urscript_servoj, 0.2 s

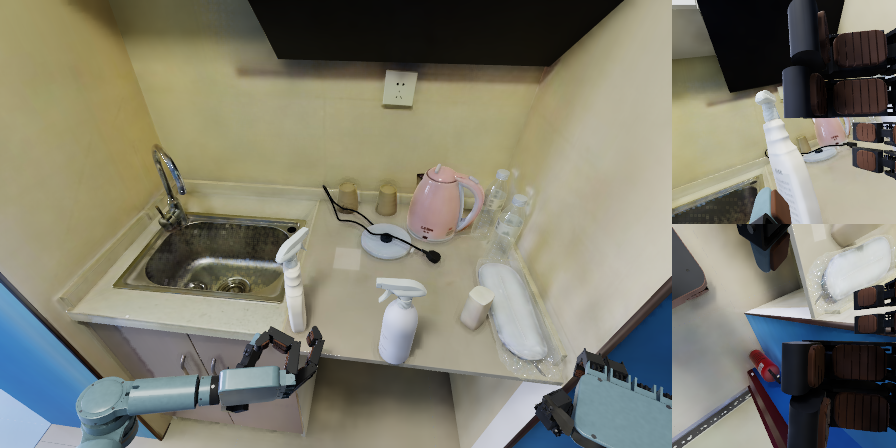R joints 76 -84 -123 -124 -87 69 59, 265 -376 143, 7 -10 -99, -49 86 -12, 85, tips -75 -61 117, -97 -158 118, -74 -171 114, -14 -81 61, 5 -92 52. L joints -80 -99 -103 96 -72 -93 19, 401 109 129, 99 8 9, 7 -98 17, 83, tips -75 66 113, -92 160 115, -68 173 112, -12 82 61, 8 92 53. Torso joints 191. Base. Camera 58 1 686, 78 0 -63, 0 -100 0
servoj([1.3294, -1.4702, -2.1450, -2.1625, -1.5207, 1.2119, 1.0364]) # right
rq_move(105) # right
set_thumb([-0.075, -0.061, 0.117]) # right
set_index([-0.097, -0.158, 0.118]) # right
set_middle([-0.074, -0.171, 0.114]) # right
set_ring([-0.014, -0.081, 0.061]) # right
set_little([0.005, -0.092, 0.052]) # right
servoj([-1.3979, -1.7352, -1.8033, 1.6777, -1.2580, -1.6219, 0.3317]) # left
rq_move(111) # left
set_thumb([-0.075, 0.066, 0.113]) # left
set_index([-0.092, 0.160, 0.115]) # left
set_middle([-0.068, 0.173, 0.112]) # left
set_ring([-0.012, 0.082, 0.061]) # left
set_little([0.008, 0.092, 0.053]) # left
set_torso([0.191])
set_base([0.000, 0.000, 0.0000])

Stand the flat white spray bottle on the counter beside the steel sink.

rq_move(103) # right
set_ring([-0.014, -0.081, 0.062]) # right
set_little([0.006, -0.092, 0.053]) # right
rq_move(108) # left
set_base([0.009, -0.002, 0.0038])
